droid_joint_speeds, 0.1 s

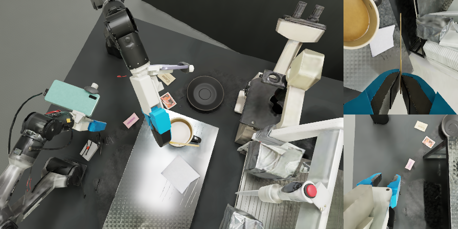R joints 86 47 -41 -2 63 137, 29 -82 95, 4 33 -94, 99 -15 -1, 51. L joints -51 94 -114 8 66 26, 319 -128 319, 48 -60 -64, 60 -31 74, 1. Camera 372 -244 1014, -7 27 -96, 96 26 0

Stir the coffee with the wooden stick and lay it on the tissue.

[0.00, 0.00, 0.00, 0.00, 0.00, 0.00, 0.65, -0.26, 0.32, -0.02, 0.22, 0.00, 1.41, 1.00]
